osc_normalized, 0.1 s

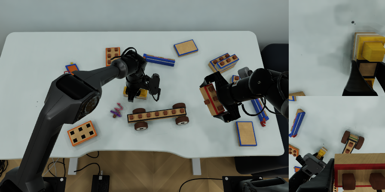R 269 -210 207, 20 30 -93, -85 -41 -32, 95. L 379 36 30, 0 0 -100, -99 16 0, 31. Camera -3 6 854, 40 -1 -92, 0 -100 1

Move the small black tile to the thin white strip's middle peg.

[0.000, 0.000, 0.000, 0.000, 0.000, 0.000, -0.09, 0.025, -0.015, 0.044, -0.009, -0.010, 0.002, 0.13]
